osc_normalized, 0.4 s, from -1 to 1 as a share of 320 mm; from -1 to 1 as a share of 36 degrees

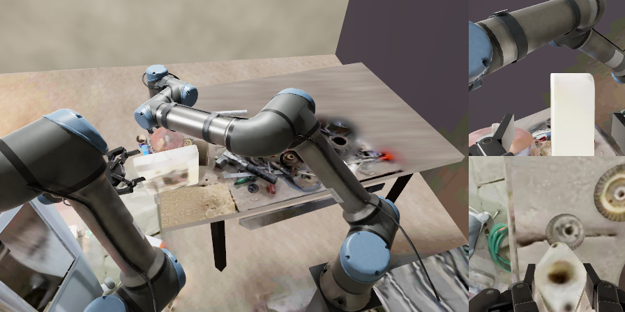R 680 137 106, -5 6 -100, 1 -100 -6, 45. L 424 212 261, -2 -98 19, -93 -5 -37, 87. Camera -256 90 953, 67 -17 -72, -25 -97 0

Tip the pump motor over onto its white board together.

[0.014, 0.000, 0.000, 0.000, 0.000, 0.000, 0.88, 0.016, 0.002, 0.000, 0.000, 0.000, 0.000, -1.00]
